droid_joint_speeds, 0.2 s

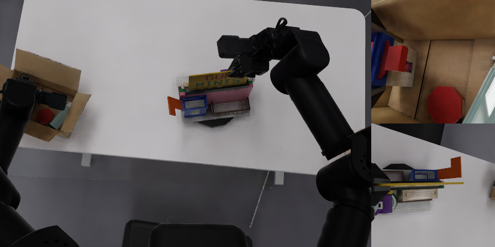R joints -69 -20 67 -59 -1 17 81, 552 -57 279, -12 40 -91, 97 26 -1, 3. L joints -42 52 -65 -49 -37 9 -43, 469 592 78, 25 41 -88, -97 11 -22, 69. Camera 130 17 1420, 22 3 -97, 14 -99 0

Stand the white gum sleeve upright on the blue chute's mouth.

[-0.01, 0.02, 0.00, 0.02, 0.00, -0.01, 0.00, 1.00, 0.00, 0.00, 0.00, 0.00, 0.00, 0.00, 0.00, 0.74]
